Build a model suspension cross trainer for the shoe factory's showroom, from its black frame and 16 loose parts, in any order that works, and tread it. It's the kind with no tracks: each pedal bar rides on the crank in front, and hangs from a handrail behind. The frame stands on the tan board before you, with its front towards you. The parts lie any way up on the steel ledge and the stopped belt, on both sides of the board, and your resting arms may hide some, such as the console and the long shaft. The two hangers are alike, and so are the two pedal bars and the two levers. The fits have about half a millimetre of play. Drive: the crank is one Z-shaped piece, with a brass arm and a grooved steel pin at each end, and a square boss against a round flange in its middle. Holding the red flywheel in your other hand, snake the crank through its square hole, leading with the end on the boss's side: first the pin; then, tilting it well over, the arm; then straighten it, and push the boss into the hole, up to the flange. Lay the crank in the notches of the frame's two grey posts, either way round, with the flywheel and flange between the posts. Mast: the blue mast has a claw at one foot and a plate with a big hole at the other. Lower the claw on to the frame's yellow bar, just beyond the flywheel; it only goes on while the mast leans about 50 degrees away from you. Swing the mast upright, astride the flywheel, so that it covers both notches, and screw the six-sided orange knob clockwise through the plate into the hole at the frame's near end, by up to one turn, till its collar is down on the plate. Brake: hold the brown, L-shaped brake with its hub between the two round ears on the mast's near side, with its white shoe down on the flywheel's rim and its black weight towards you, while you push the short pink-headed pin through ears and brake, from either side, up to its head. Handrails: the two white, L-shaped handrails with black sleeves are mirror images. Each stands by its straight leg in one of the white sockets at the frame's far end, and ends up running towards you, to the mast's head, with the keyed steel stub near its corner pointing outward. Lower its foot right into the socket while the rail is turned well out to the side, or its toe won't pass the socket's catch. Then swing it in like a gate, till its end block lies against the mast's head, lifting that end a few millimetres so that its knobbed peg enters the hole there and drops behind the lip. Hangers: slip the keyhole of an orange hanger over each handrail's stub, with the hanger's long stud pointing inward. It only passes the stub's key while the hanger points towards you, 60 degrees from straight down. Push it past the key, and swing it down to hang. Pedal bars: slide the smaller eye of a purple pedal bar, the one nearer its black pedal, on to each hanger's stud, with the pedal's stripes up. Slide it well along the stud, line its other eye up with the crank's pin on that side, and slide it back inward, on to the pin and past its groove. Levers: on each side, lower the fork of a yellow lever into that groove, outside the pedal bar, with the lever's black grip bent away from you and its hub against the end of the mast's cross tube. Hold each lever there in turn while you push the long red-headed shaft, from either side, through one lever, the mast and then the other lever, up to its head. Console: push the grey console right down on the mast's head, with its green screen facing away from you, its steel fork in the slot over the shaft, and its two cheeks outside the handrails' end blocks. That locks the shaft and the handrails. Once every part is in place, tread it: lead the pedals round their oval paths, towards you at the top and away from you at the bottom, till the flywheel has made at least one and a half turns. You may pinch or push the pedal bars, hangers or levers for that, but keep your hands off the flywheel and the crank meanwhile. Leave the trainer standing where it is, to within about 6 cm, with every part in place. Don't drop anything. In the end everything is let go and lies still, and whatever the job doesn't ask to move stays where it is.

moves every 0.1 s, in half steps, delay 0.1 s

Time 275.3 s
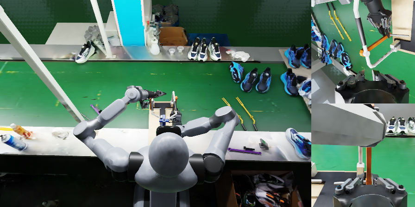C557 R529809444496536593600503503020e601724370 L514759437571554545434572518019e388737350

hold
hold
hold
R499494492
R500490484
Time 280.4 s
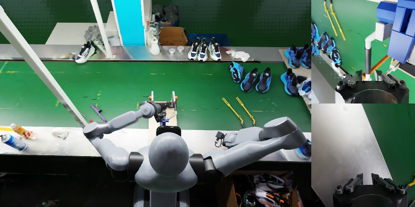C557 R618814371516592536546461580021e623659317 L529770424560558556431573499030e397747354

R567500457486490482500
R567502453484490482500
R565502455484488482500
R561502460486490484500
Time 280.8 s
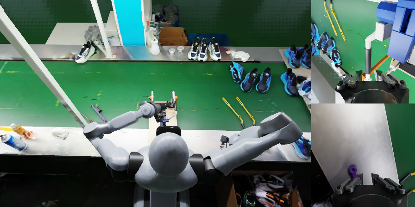C557 R632815361526593527532465588021e619655321 L529770424560558556431573499030e397747354

R541500473491496489500
R535500477493496491500
R533500478493494491500
R535500477493496491500
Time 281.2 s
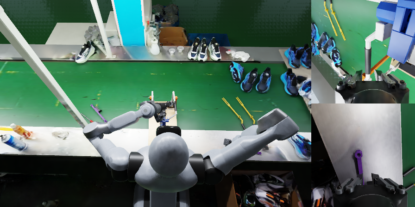C557 R640816355531592522525469592021e617655325 L529770424560558556431573499030e397747354

R528498484493496493500
R525498487495496495500
R521498489495498495500e502502498
R519498490497498494500
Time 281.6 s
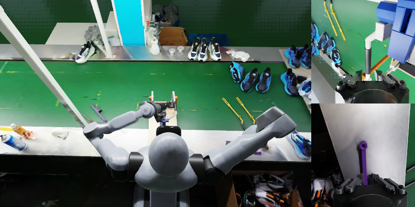C557 R645816351534592520521472594021e616655327 L529770424560558556431573499030e397747354

R515498494498498496500
R515500492
R517500492498498496500
R511498495
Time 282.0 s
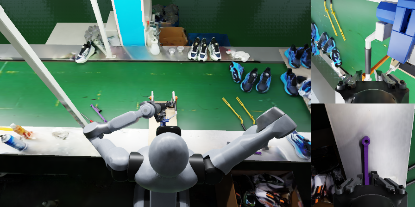C557 R648816349537591518519473595021e616655327 L529770424560558556431573499030e397747354

R508498497
R506498499
R506498499
R504498501
R504498501
R504498501
R504498499
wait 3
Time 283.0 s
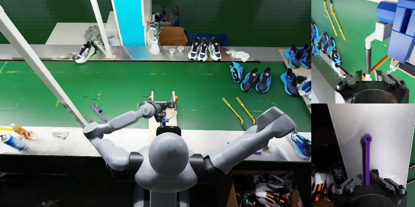C557 R649816349537591518518474595021e616656327 L529770424560558556431573499030e397747354

hold
L507508507
L514514514
L516518514
L513514510
L511512509
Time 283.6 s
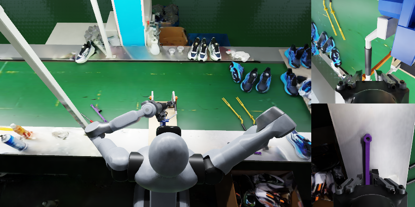C557 R649816349538591518518474595021e616655327 L531772426559557556431573499030e399748355

L511508507
L509510507
L509510507
L509510507
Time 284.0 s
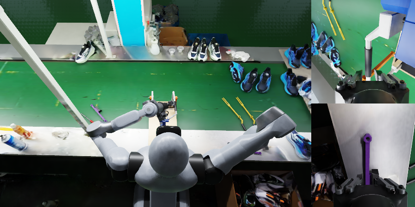C557 R649816349538591518518474595021e616655327 L532775428559558556431572498030e401749356

L506506503
L504502499
L502500498500500500471
L502500500500500500471
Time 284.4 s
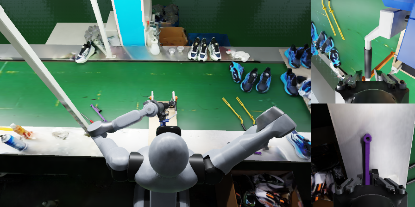C557 R649816349538591518518474595021e616655327 L533776428559558556431572498024e402750357

L502500500500500500481
L502502498500500500485
L502502498500500500485
L502502498500502500485
hold
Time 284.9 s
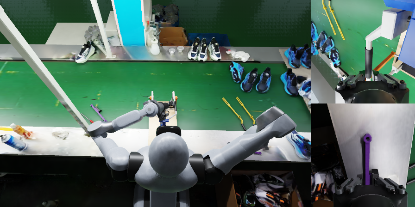C557 R649816349538591518518474595021e616655327 L533775428559558556431573498016e402750357

hold
hold
hold
L500500502
L501498504498498500490
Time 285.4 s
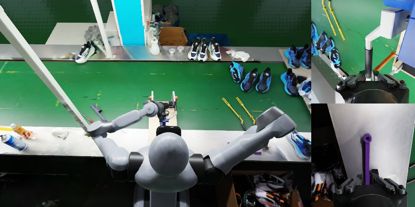C557 R649816349538591518518474595021e616655327 L534775428560557556431573499016e402750357

L501498506
L501496508496498501490
L499496508
L499498506
